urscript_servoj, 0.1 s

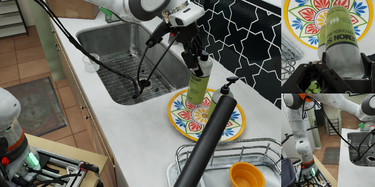R joints -12 4 -45 -111 -22 136 49, 583 333 450, 49 -4 -87, 4 100 -2, 61. Camera 592 -307 884, -24 71 -67, 95 32 0
servoj([-0.2115, 0.0613, -0.7788, -1.9440, -0.3784, 2.3783, 0.8551])
rq_move(80)

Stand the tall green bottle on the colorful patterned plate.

servoj([-0.2224, 0.0311, -0.7872, -2.0057, -0.3944, 2.4370, 0.8372])
rq_move(194)
